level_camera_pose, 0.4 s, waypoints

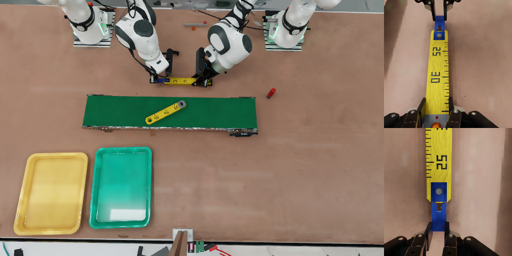R -169 1009 591, 0 100 0, -1 0 -100, 21. L 22 1019 589, -58 81 0, 1 1 100, 35. Camera 1036, 1 95 32, 100 -1 0
R458752398500600500499500400021 L505755397442581500501501600035

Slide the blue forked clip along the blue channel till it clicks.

R458752398500600500498500400000 L505757397442582501502500600000
